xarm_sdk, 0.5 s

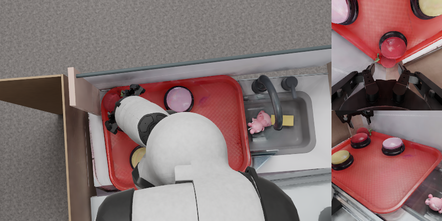R 315 154 146, 26 33 -91, -81 59 -1, 60. Camera 208 23 1112, 9 1 -100, -4 -100 -1
arm.set_servo_cartesian([315.3, 154.3, 145.6, -179.1, 25.1, -125.8])
arm.set_gripper_position(598)

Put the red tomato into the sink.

arm.set_servo_cartesian([327.6, 171.6, 105.1, -184.2, 26.2, -131.6])
arm.set_gripper_position(597)
